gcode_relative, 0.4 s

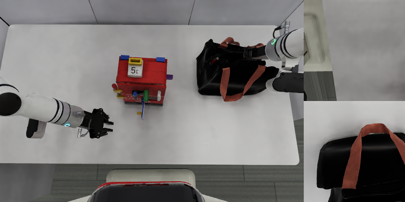R 449 -315 243, 33 -1 -94, 5 100 1, 19. L 250 128 164, -6 -47 -88, 100 -6 -4, 16. Camera 147 -11 866, 25 0 -97, -1 -100 0

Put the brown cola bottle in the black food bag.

T1 G91 G1 X0.0 Y0.2 Z-0.3 A0.0 B0.0 C0.0 S19.4
T2 G91 G1 X0.0 Y0.0 Z0.0 A0.0 B0.0 C0.0 S15.5
